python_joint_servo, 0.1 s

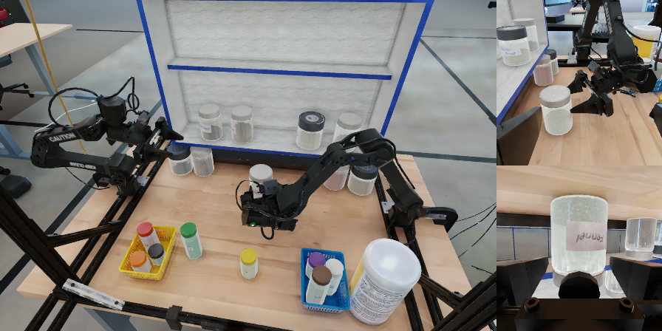R joints 17 128 72 -13 76 69, 43 -20 79, 91 36 -21, -37 93 -1, 80. L joints 5 9 23 -24 5 1, -1 239 257, -1 -98 -18, -100 1 1, 79. Camera -604 -89 740, 74 14 -66, 16 -99 -2
right.servo_j([0.295, 2.242, 1.257, -0.234, 1.331, 1.199])
right.gripper.move(0.080)
left.servo_j([0.082, 0.164, 0.402, -0.413, 0.080, 0.018])
left.gripper.move(0.079)

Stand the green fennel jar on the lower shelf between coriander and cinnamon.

right.servo_j([0.274, 2.251, 1.249, -0.167, 1.323, 1.143])
left.gripper.move(0.080)
